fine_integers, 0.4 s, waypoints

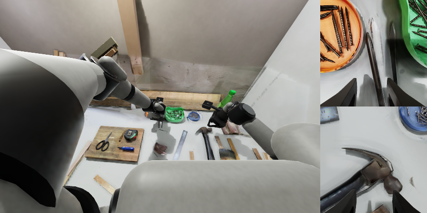R 421 -223 109, 20 25 -95, 79 -62 1, 34. L 512 76 44, 41 -10 -91, -23 -97 0, 29. Base. Camera 65 62 612, 70 0 -72, 0 -100 0
42054,-22294,10851,-26733,-13024,-4379,3406,51233,7574,4417,30009,-3450,6647,2940,0,0,0

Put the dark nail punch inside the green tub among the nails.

42066,-22303,10872,-26742,-13020,-4389,3512,51494,7658,3707,30042,-3433,6740,3020,0,0,1
